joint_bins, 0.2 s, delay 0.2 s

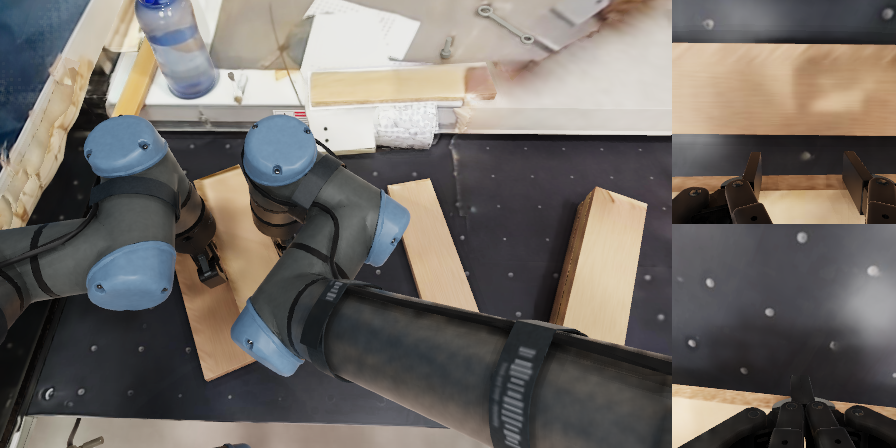R joints -30 -104 -113 -41 86 123, 407 122 103, 16 15 -98, -87 -44 -21, 0. L joints -79 -78 -136 -57 88 -106, 360 223 99, 1 -4 -100, 89 45 -1, 57. Camera 73 1 752, 49 3 -87, 4 -100 -2

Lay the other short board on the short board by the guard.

134 115 137 131 127 134 0 147 124 122 137 128 147 168
